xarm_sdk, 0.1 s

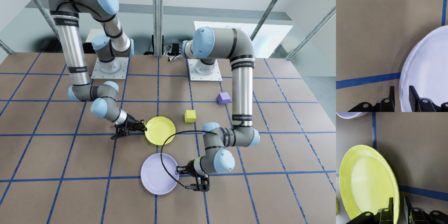R 532 -77 30, 0 59 -81, 0 -81 -59, 19. L 770 117 35, 0 -45 -89, 1 -89 45, 23. Camera 865 12 815, -50 6 -86, 2 100 6
right.set_servo_cartesian([532.3, -76.6, 29.9, -144.0, 0.1, 0.2])
right.set_gripper_position(187)
left.set_servo_cartesian([770.2, 117.0, 35.2, 153.2, 0.0, 0.6])
left.set_gripper_position(225)

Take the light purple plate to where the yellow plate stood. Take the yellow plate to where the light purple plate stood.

right.set_servo_cartesian([532.9, -83.7, 39.1, -144.1, 0.0, 0.2])
right.set_gripper_position(181)
left.set_servo_cartesian([769.2, 121.4, 45.5, 153.2, 0.0, 0.6])
left.set_gripper_position(229)
